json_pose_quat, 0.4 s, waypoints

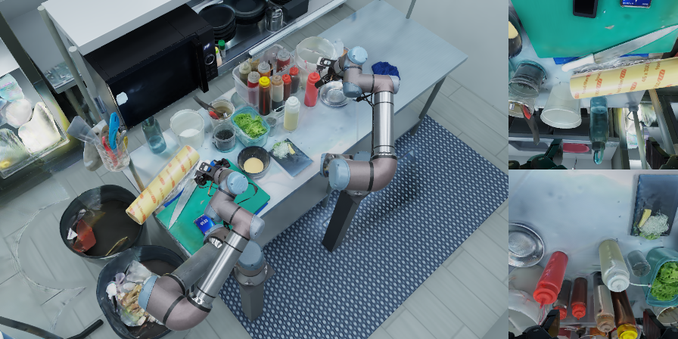R 377 -405 409, 48 2 -88, -1 100 2, 88. L 360 291 381, 77 -2 -64, 0 100 -3, 88. Camera -480 718 1904, 40 -33 -86, -64 -77 0
{"right": {"position": [0.377, -0.405, 0.409], "rotation": [0.249, -0.004, 0.968, 0.011], "gripper": 0.088}, "left": {"position": [0.360, 0.291, 0.381], "rotation": [0.425, -0.007, 0.905, -0.012], "gripper": 0.088}}

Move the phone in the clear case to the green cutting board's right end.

{"left": {"position": [0.302, 0.353, 0.202], "rotation": [0.151, -0.009, 0.988, -0.006]}}
